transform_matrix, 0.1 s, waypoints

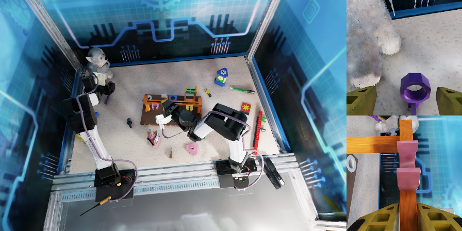R 332 33 146, 80 60 0, 0 0 100, 14. L 560 371 56, 82 -19 -54, -23 -97 0, 56. Camera -185 9 982, 46 -2 -89, -9 -100 -2
right matrix: -0.599 0.004 0.801 0.332 0.801 0.000 0.599 0.033 0.002 1.000 -0.003 0.146; gripper: 0.014
left matrix: 0.529 -0.226 0.818 0.560 -0.123 -0.974 -0.189 0.371 0.840 -0.001 -0.543 0.056; gripper: 0.056

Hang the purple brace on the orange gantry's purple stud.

right matrix: -0.592 0.004 0.806 0.333 0.806 -0.006 0.592 0.033 0.007 1.000 0.000 0.146; gripper: 0.000
left matrix: 0.550 -0.223 0.805 0.567 -0.127 -0.975 -0.184 0.363 0.826 -0.001 -0.564 0.042; gripper: 0.055
